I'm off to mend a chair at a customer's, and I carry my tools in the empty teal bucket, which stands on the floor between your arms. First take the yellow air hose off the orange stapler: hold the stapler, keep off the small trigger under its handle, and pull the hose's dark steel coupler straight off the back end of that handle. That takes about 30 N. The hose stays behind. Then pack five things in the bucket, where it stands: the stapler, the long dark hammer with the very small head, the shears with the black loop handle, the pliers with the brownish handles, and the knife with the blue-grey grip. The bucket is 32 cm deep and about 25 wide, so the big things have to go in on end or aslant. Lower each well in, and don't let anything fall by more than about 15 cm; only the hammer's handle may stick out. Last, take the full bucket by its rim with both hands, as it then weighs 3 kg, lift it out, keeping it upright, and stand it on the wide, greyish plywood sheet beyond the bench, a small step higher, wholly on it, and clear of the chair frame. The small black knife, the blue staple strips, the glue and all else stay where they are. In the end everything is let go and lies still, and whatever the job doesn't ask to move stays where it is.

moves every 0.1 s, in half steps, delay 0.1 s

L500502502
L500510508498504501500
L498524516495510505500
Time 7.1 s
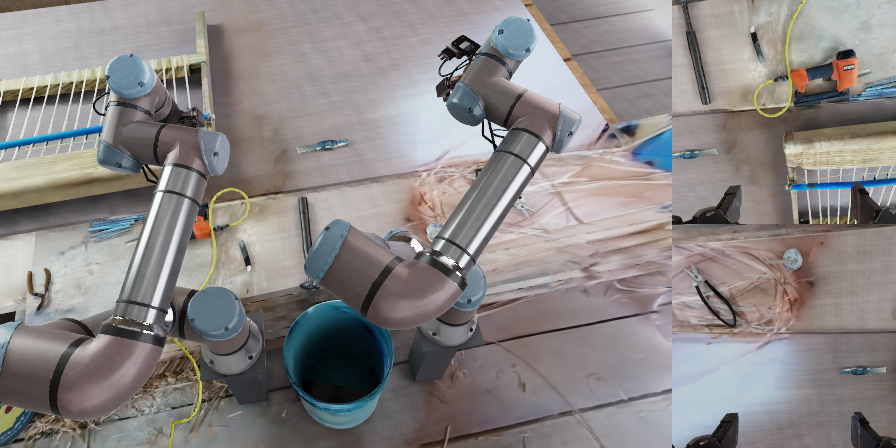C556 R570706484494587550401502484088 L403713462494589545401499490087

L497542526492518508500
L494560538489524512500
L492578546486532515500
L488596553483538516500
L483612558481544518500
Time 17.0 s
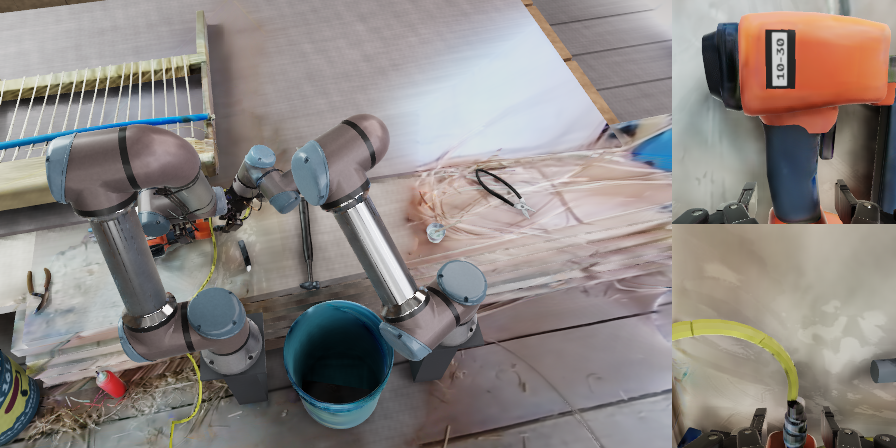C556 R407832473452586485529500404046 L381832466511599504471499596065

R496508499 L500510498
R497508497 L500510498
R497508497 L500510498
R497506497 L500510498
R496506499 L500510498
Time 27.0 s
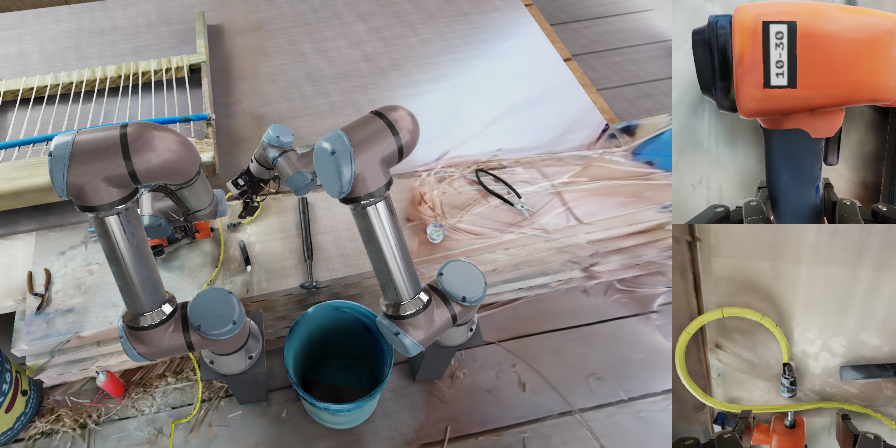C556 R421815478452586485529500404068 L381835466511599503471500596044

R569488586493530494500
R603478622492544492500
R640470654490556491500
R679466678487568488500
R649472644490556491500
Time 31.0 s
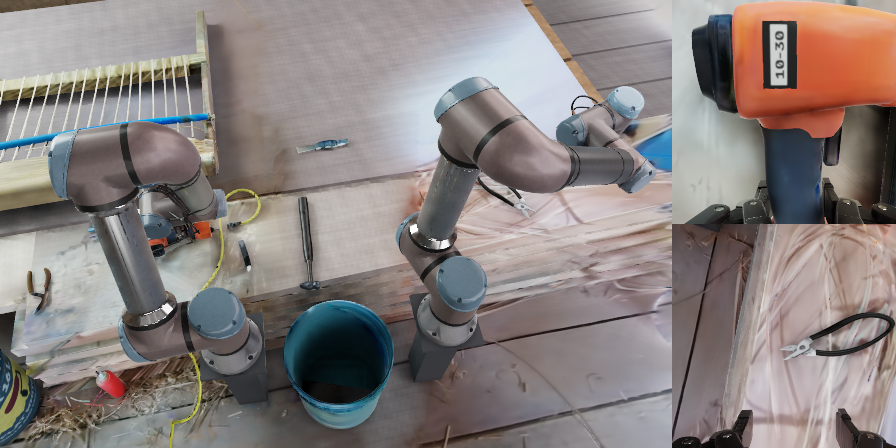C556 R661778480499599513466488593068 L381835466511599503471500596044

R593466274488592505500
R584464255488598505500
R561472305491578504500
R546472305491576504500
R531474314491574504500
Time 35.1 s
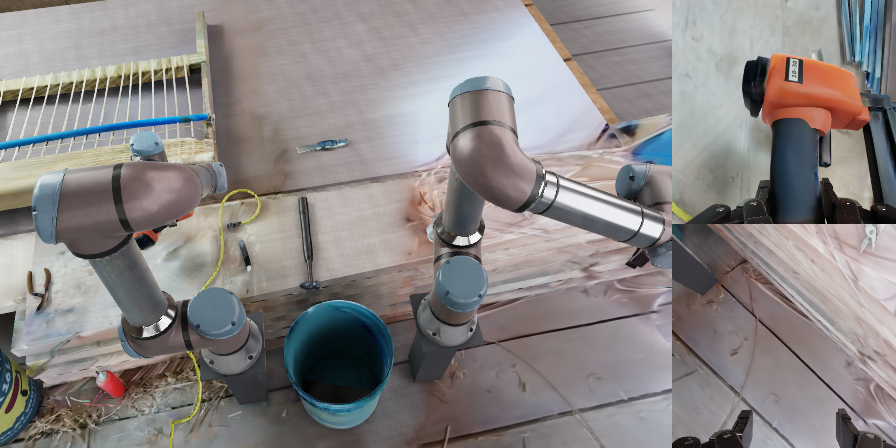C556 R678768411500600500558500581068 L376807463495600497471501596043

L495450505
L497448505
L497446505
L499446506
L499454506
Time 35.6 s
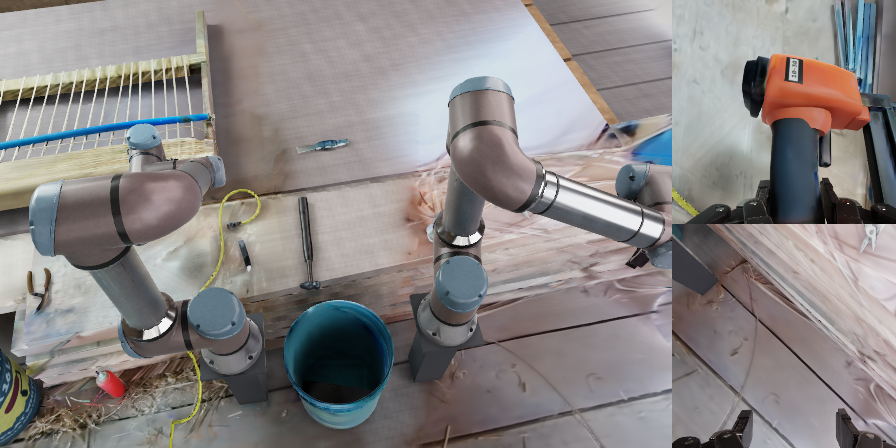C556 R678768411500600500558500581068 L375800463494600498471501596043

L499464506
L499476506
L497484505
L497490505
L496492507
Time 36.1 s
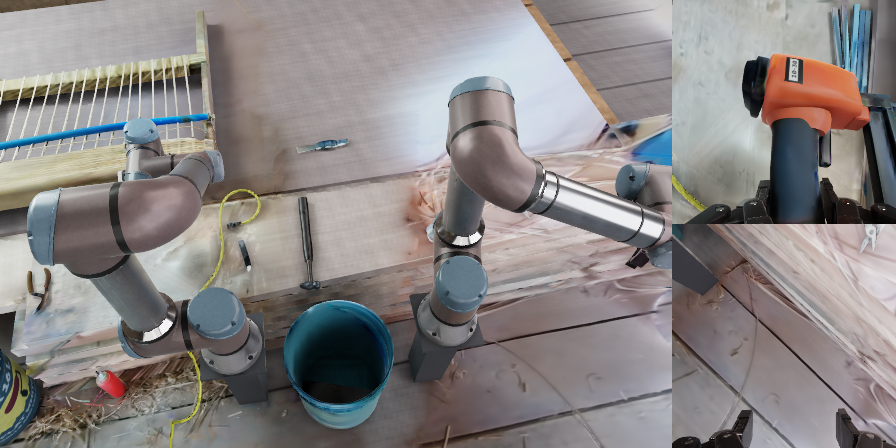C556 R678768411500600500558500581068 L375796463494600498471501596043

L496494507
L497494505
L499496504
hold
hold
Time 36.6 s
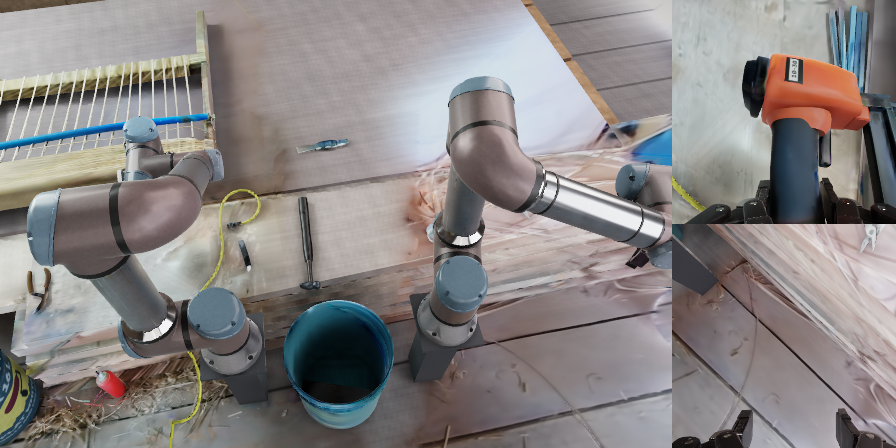C556 R678768411500600500558500581068 L375795464493600498471500596043

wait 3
L506502501498502500490
L521502505499510498490
L546502512497522497490
L580502519495536497490
L614502523493552496490
L649504524491568496490
L679506519489582493490
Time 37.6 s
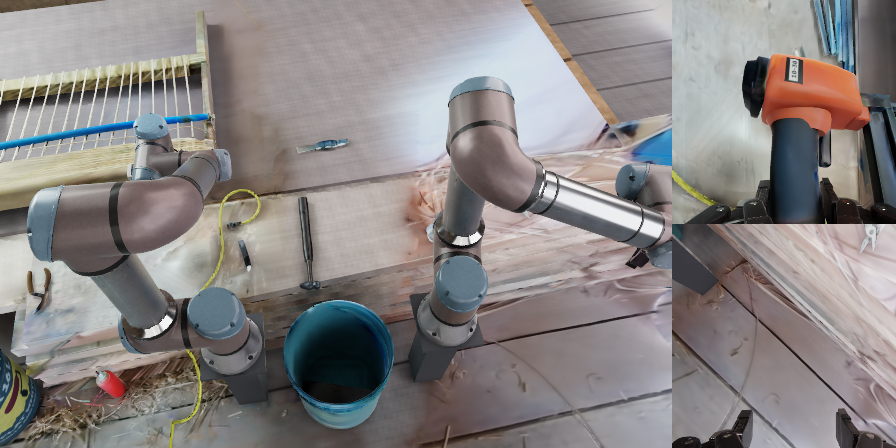C556 R678768411500600500558500581068 L383795466494600498484501599043

L708506512487596493490
L732506498486608492490
L749506480484620492490
L761506458483630494490
L701504459485602494490
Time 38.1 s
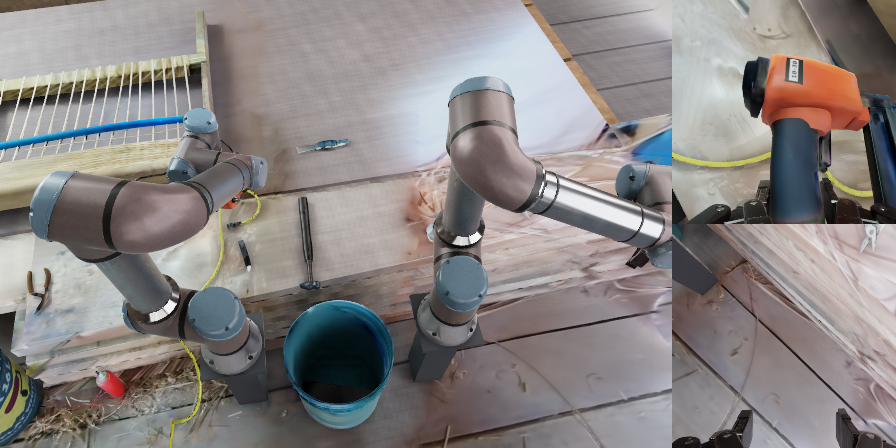C556 R678768411500600500558500581068 L415796468496600494534507594043

L704504439485606494490
L705504417483614496490
L721506390481628495490
L728506361479642495490
L673506383483612496490
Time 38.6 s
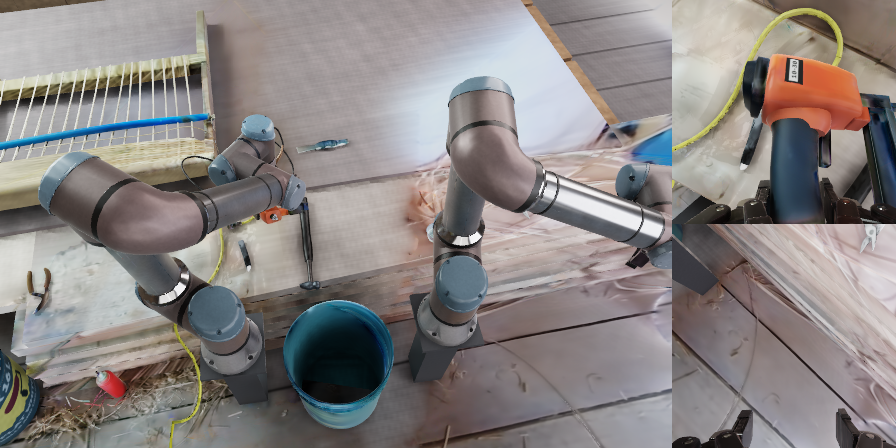C556 R678768411500600500558500581068 L452796456493599489585512551043

L663506364482616497490
L651504349482620497490
L648504325480632499490
L637504304477640500490
L619504293475644502490
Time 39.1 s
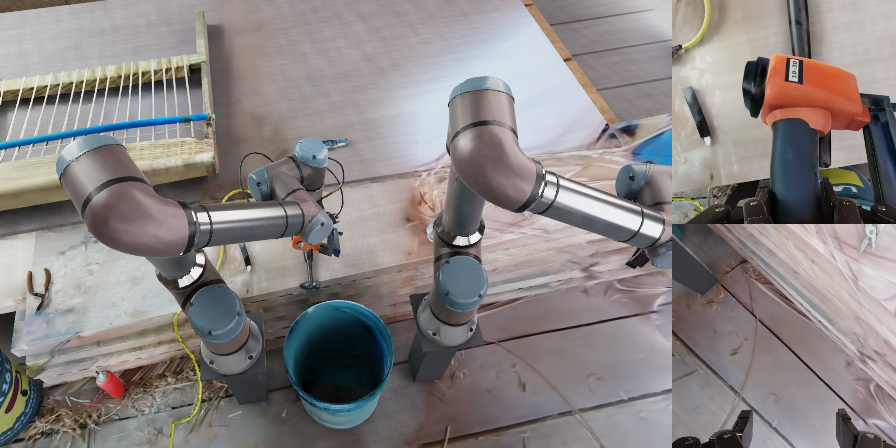C556 R678768411500600500558500581068 L477797434486598486598512487043

L595506291475642502490
L571504295476638504490
L550504304476632504490
L530504318478622507490
L514504334480612507490
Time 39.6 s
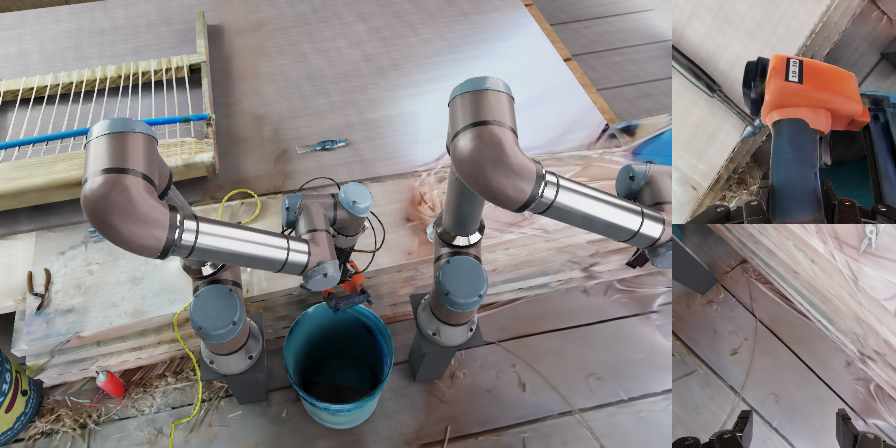C556 R678768411500600500558500581068 L489797407476596488569508429043

L501504354482602508490
L493504374484588506490
L488502396486574507490
L486502418490560506490
L488502443493542504490
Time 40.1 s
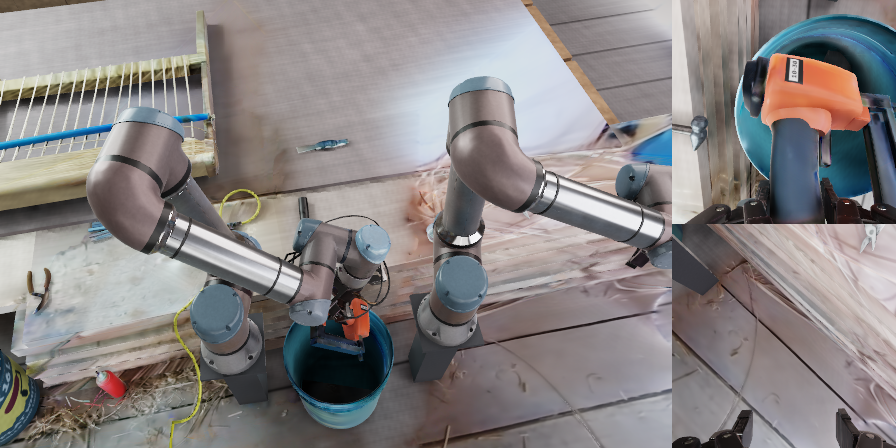C556 R678768411500600500558500581068 L490797384468595494522501402043

L489502464495528503490
L491502479497516503490
L495502488498508501490
L495502495
L497502497
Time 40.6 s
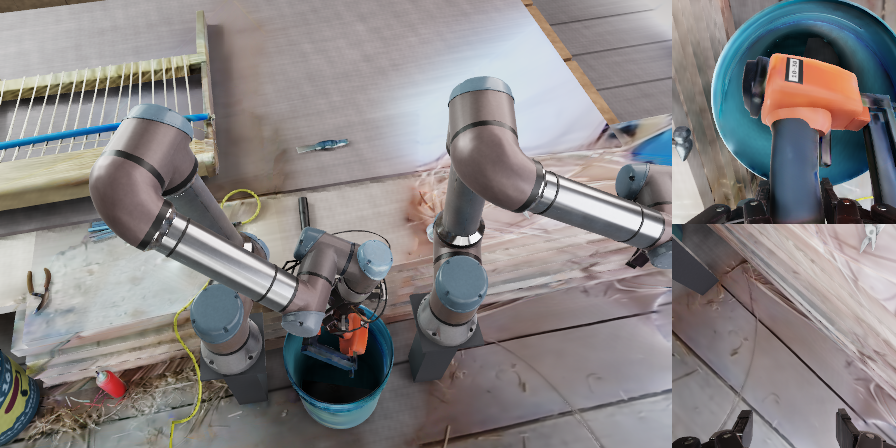C556 R678768411500600500558500581068 L489797380467594496511500401043

L496502499
hold
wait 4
L500510500
L500522500
L500534500
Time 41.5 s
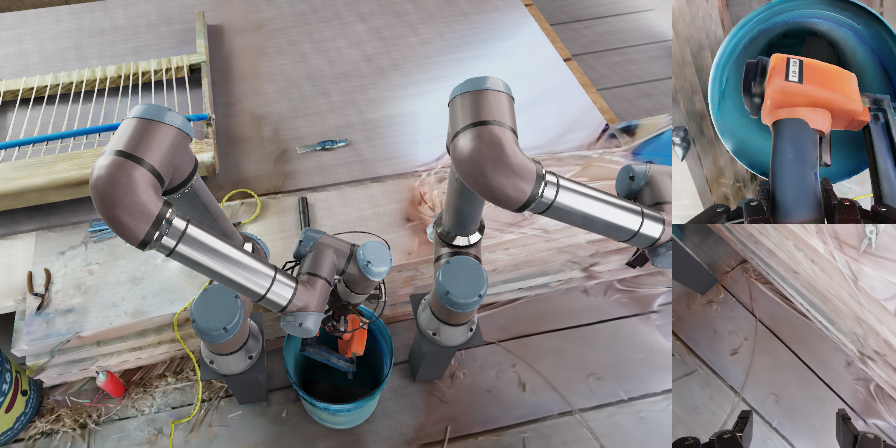C556 R678768411500600500558500581068 L489798380467594496510499401043

L500542500
L500548500
L500550500
L500550498
L500548498
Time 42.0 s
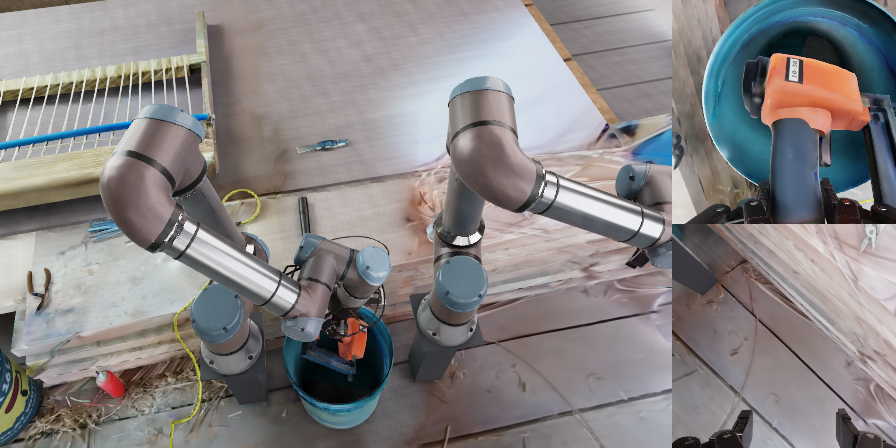C556 R678768411500600500558500581068 L489804380467594496510499401043

L500548498
L500548498
L499548498
L498550500
L498550500
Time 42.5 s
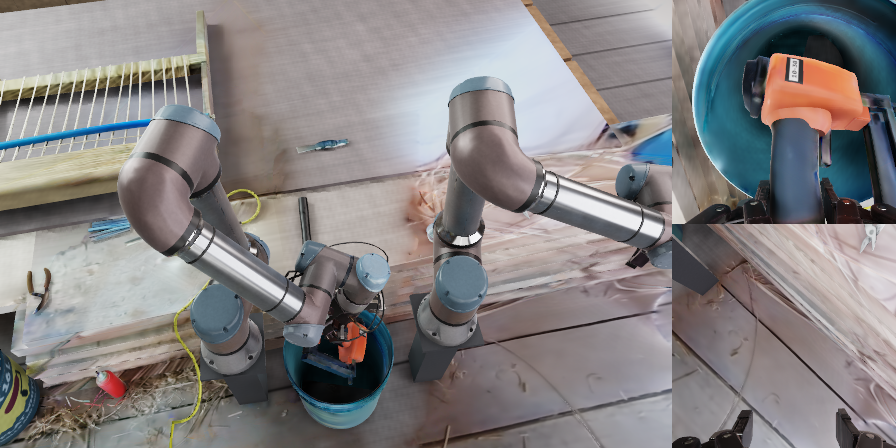C556 R678768411500600500558500581068 L489812380467594496510499401043

L498550500
L500550498
L500548498
L500548498
L500548498
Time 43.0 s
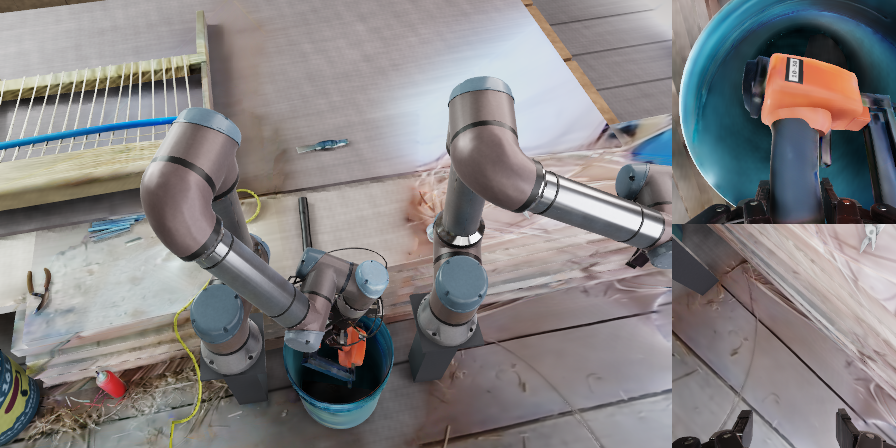C556 R678768411500600500558500581068 L489819380467594496510499401043

L499548498
L499550498
L498550500
L498550500
L498550500
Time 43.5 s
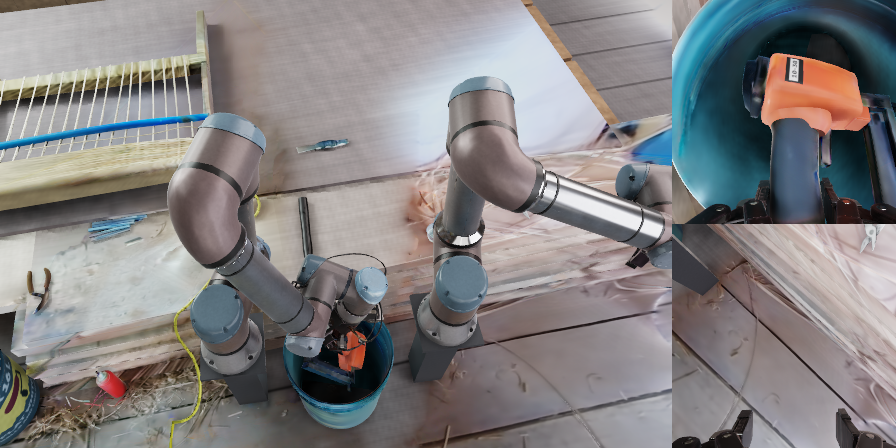C556 R678768411500600500558500581068 L489827379467594496510499401043

L498548500
L499548498
L500548498
L500548498
L500550498
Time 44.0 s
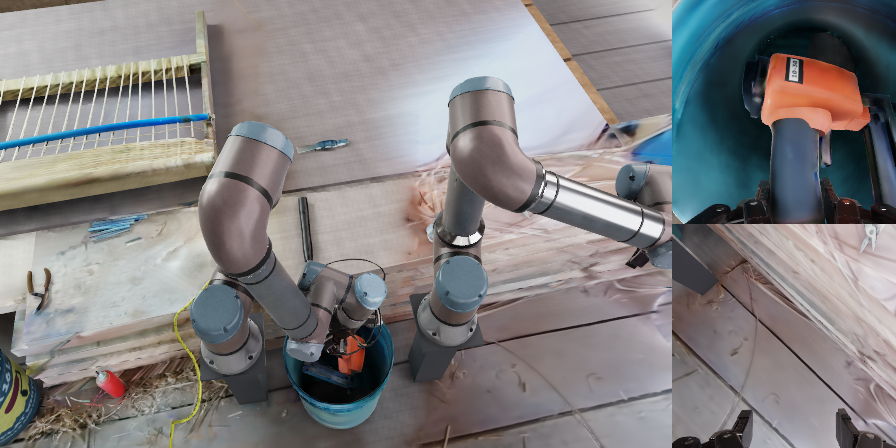C556 R678768411500600500558500581068 L489833379467594496510499401043

L498550500
L498550500
L498550500
L499548498
L499548498
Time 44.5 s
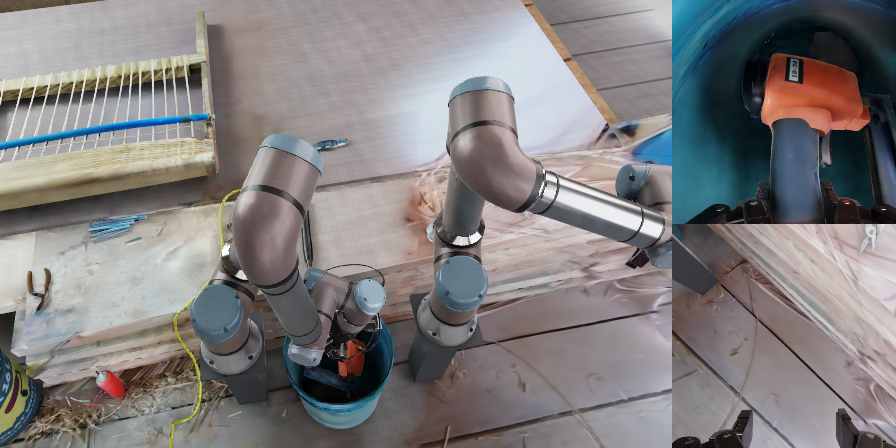C556 R678768411500600500558500581068 L489840379467594496510499401043

L499548498
L498550500
L498550500
L498550500
L500550498
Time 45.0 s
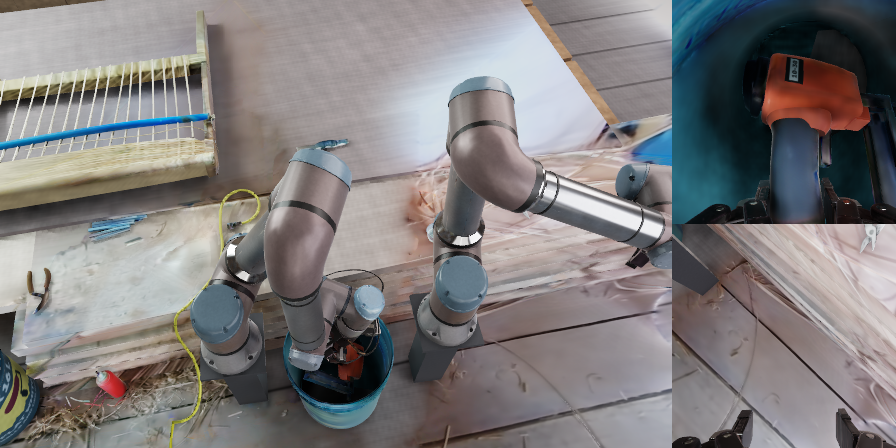C556 R678768411500600500558500581068 L489848379467594496510499401043

L500550498
L500548498
L500548498
L500548498
L500550498
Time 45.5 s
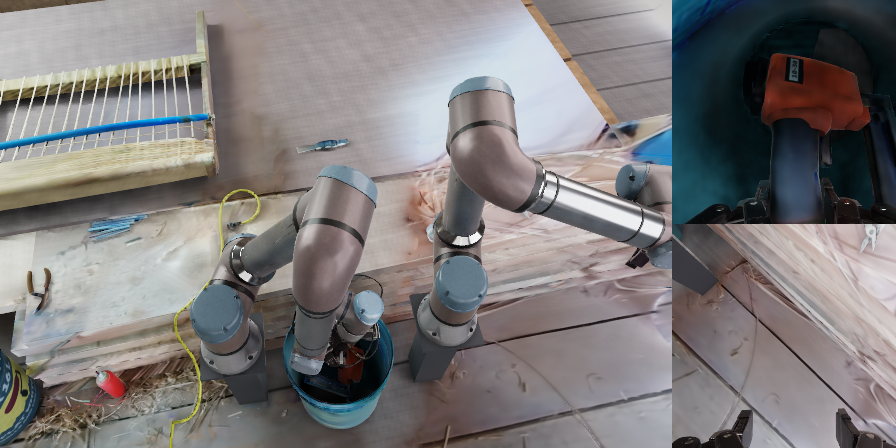C556 R678768411500600500558500581068 L489856379467594496510499401043

L500550498
L500550498
L500550498
L498550500
L498548500
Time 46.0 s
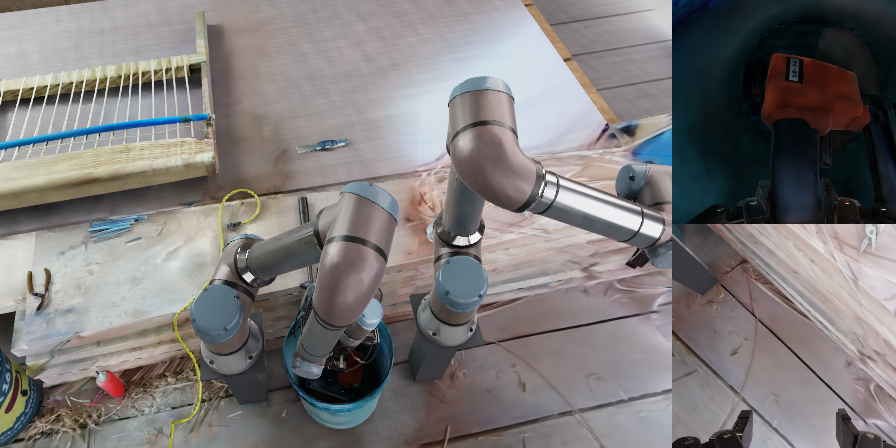C556 R678768411500600500558500581068 L489863379467594496510499401043

L498546500
L499542498
L500538498
L500536498
L500532500
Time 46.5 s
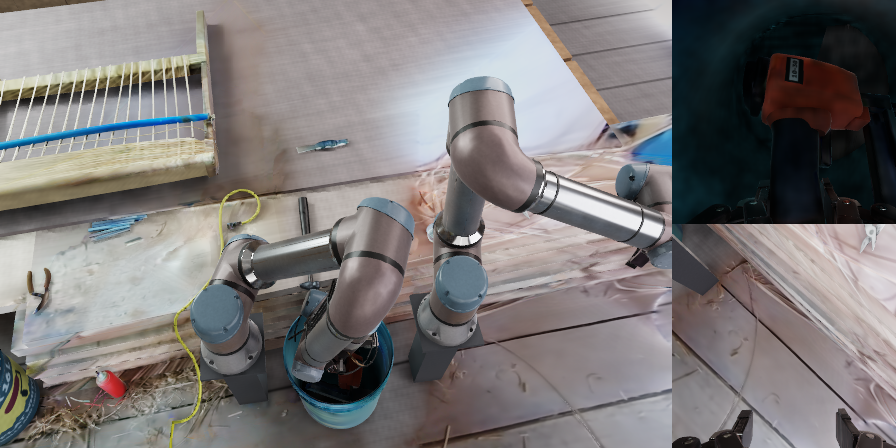C556 R678768411500600500558500581068 L489869379467594496510499401043

L500530500
L498526500
L498524500
L498522500
L500520500
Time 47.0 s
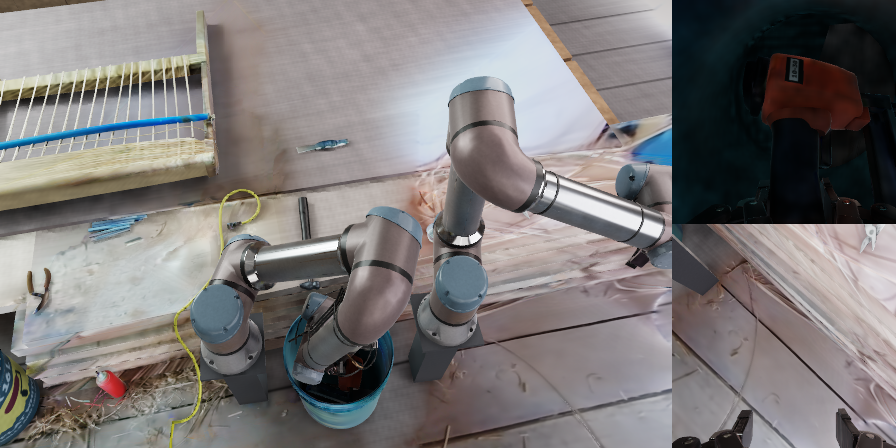C556 R678768411500600500558500581068 L489873379467594496510499401043

L500518498
L500516498
L500514498
L498512500
L498512500
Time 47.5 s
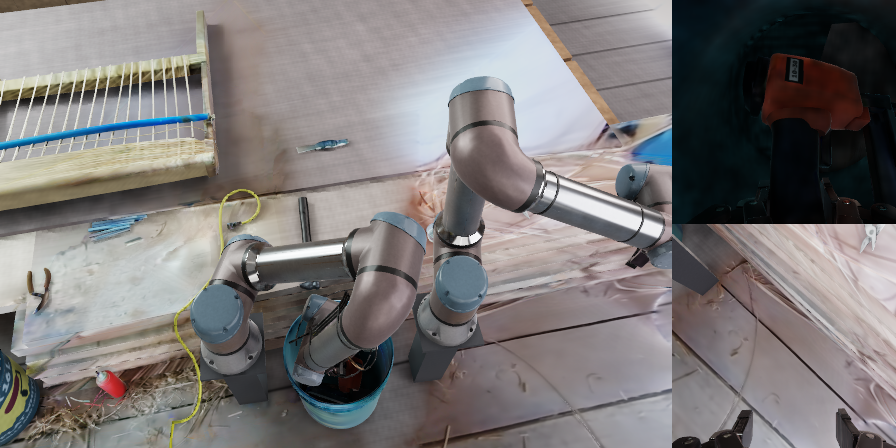C556 R678768411500600500558500581068 L489876378467594496510499401043

L498510500
L500510500
L500510500
L500510500
L500510500
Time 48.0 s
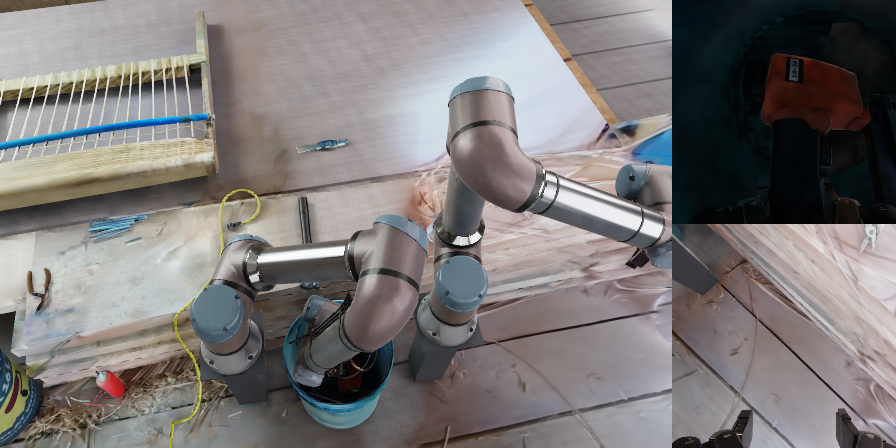C556 R678768411500600500558500581068 L489877378467594496510499401043

L498510500
L498510500
L498510500
L500510500
L500508500
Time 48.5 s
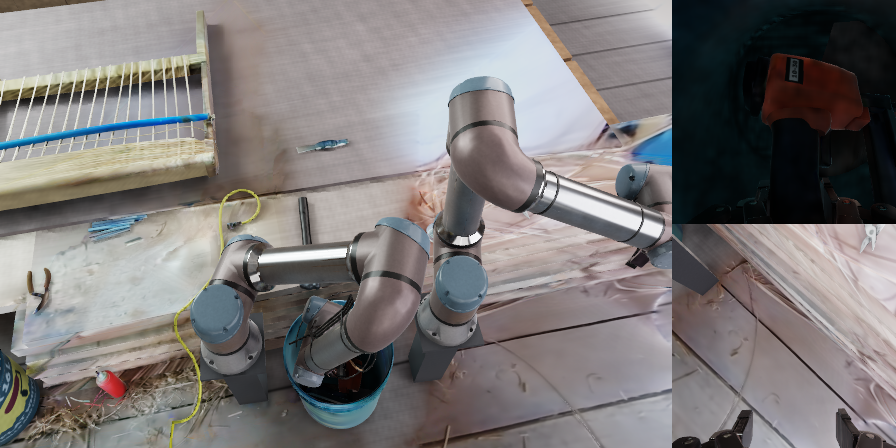C556 R678768411500600500558500581068 L489878378467594496510499401043

L500506500
L500504500
hold
hold
hold
L500500500500500502524
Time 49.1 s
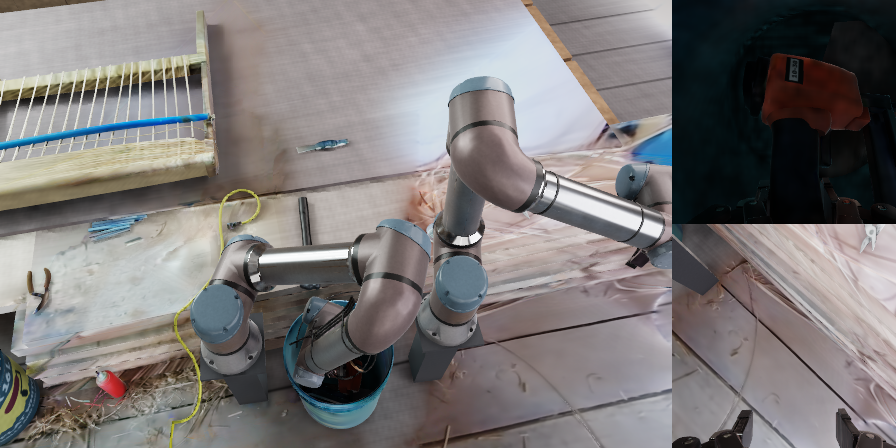C556 R678768411500600500558500581068 L489879378467594496510499401043

L500500500500500502524
L498500500500500502524
L500500500500500500524
L500498500500500500523
L500500500500500500507
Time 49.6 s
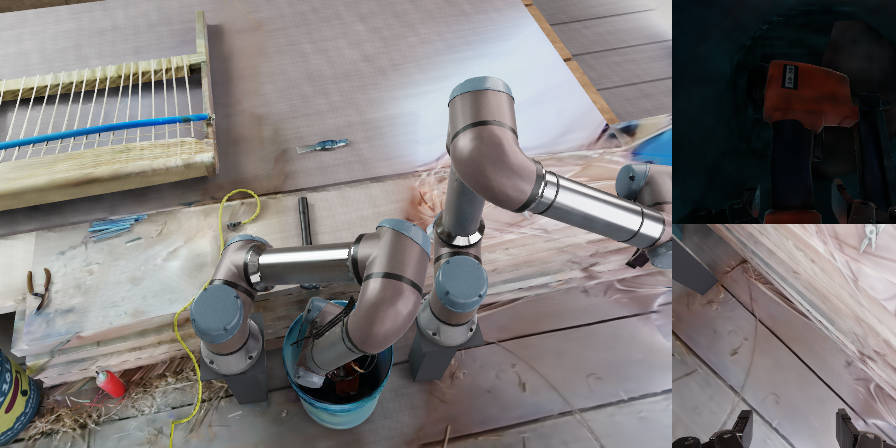C556 R678768411500600500558500581068 L489879378466594496510499401067

hold
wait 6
L500488500
L500476500
L500464500
L500456500
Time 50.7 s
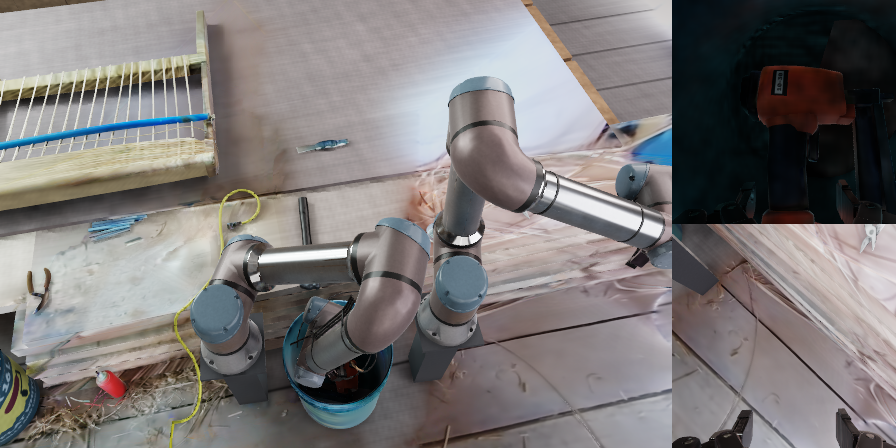C556 R678768411500600500558500581068 L489878378466594496510499401067

L500452500
L500450500
L500450500
L500454500
L500454500
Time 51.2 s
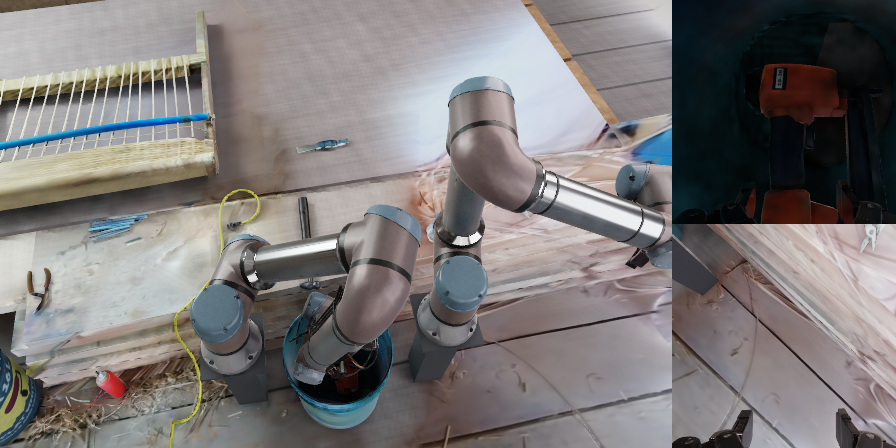C556 R678768411500600500558500581068 L489871378466594496510499401067

L500452500
L500452500
L500450500
L500450500
L500450500
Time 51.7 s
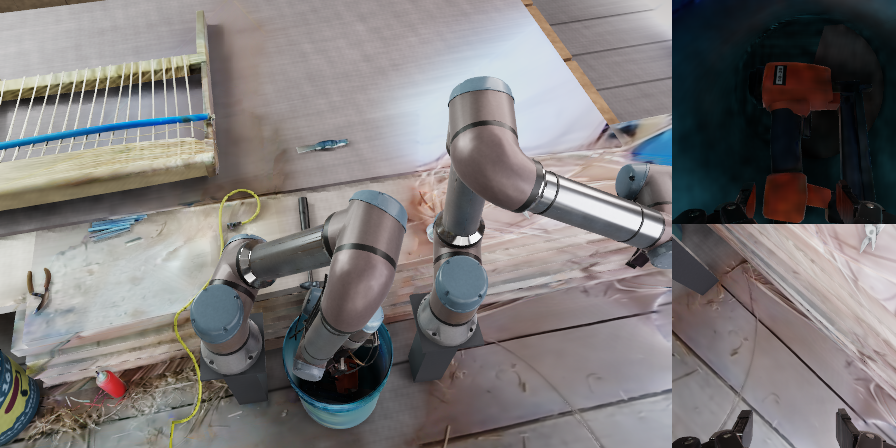C556 R678768411500600500558500581068 L489864378466594496510499401067

L500450500
L500450500
L500450500
L498450500
L498450500
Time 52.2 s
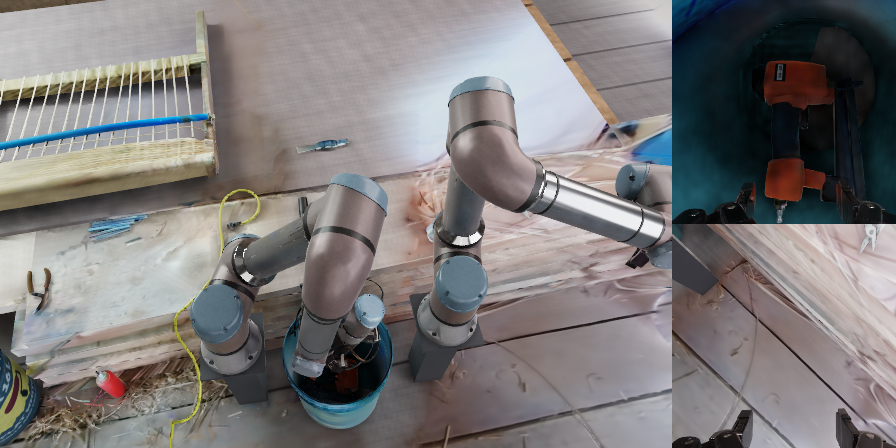C556 R678768411500600500558500581068 L489857378466594496510499401067

L498450500
L500450500
L500450500
L500450500
L500450500
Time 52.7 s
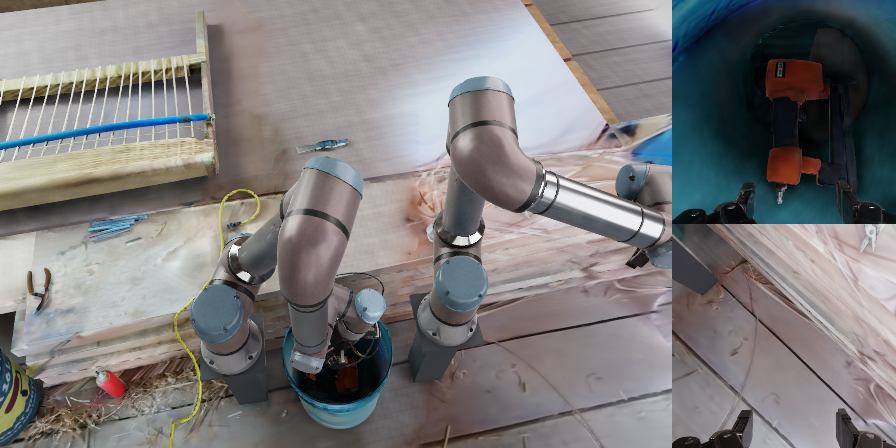C556 R678768411500600500558500581068 L489849378466594496510499401067

L500450500
L500450500
L500448500
L498448500
L498450500
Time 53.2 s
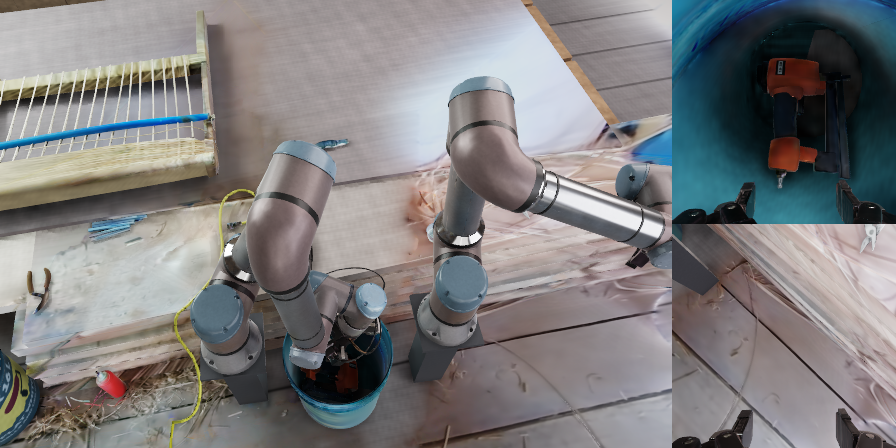C556 R678768411500600500558500581068 L489841378466594496510499401067

L500450500500500500519
L500450500500500500520
L500450500500500500520
L500450500500500498519
L500450500500500498508
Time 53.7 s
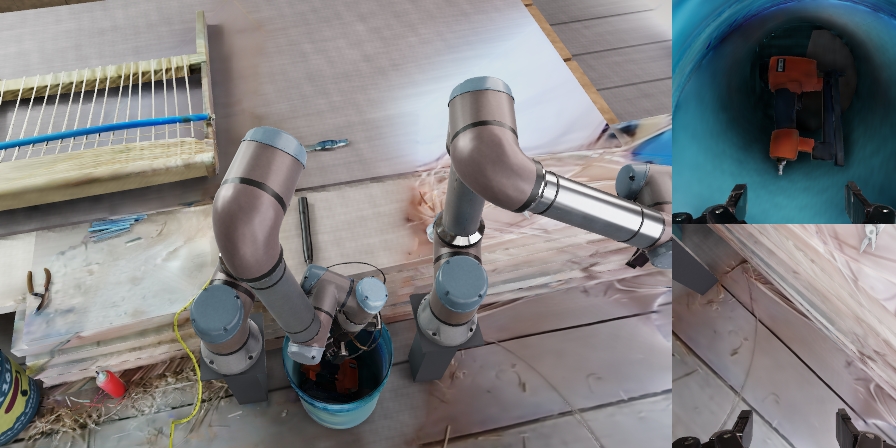C556 R678768411500600500558500581068 L489834378466594496510499401083

L502450500
L502450499
L502462499
L502474499
L500484498
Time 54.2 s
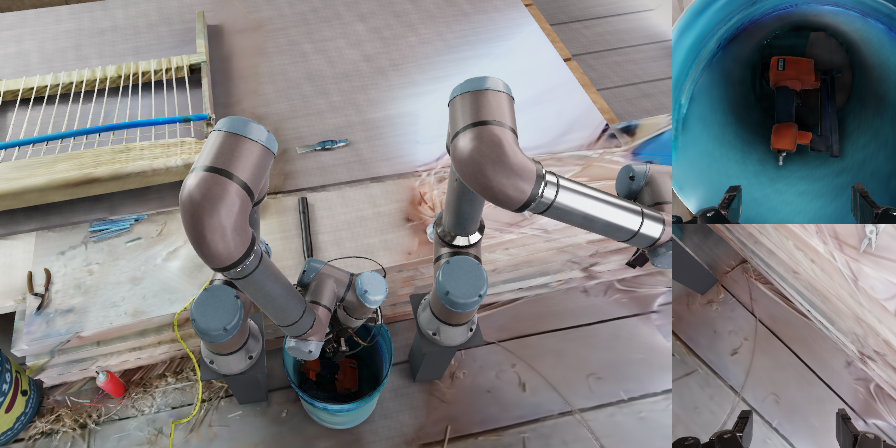C556 R678768411500600500558500581068 L489827378466594496510499401087

L500492500
L500496500
hold
hold
hold
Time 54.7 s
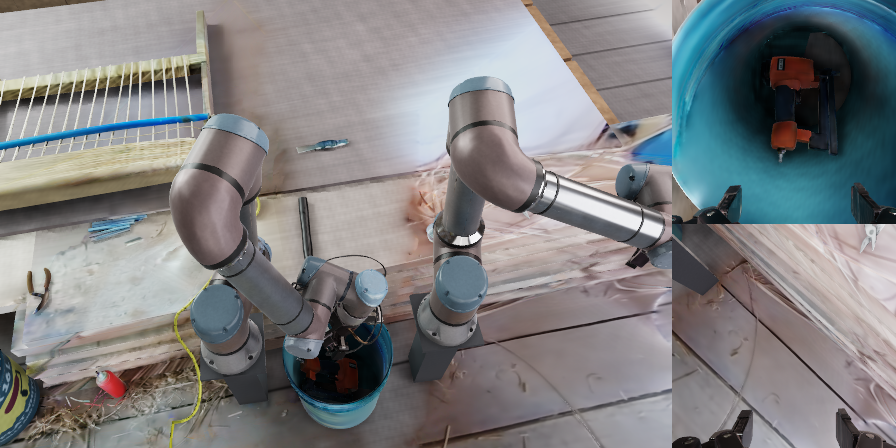C556 R678768411500600500558500581068 L489826378466594496510499401087

hold
L501502502
L504502507500498500500
L508500517500494500500
L513498530498490500500
L517498546499484498500
L521496561497480497500
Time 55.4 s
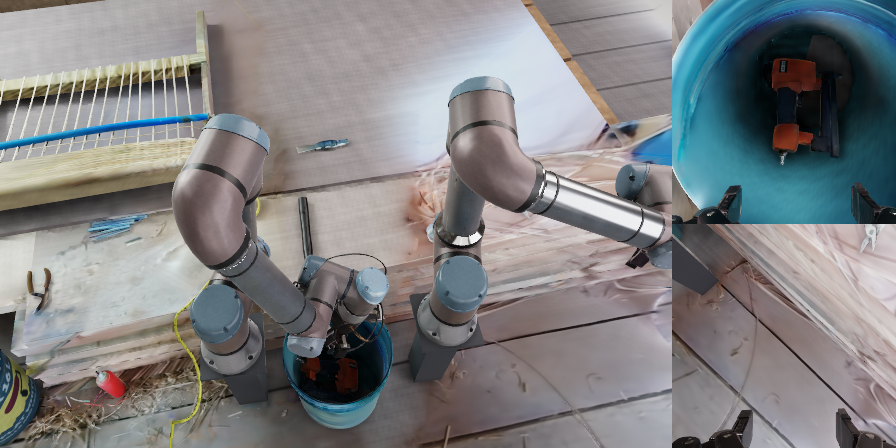C556 R678768411500600500558500581068 L490826380467594495512499401087

L523494578497474495500
L525494595498470493500
L522492613498466493500
L517492633498462491500
L509492649498460491500
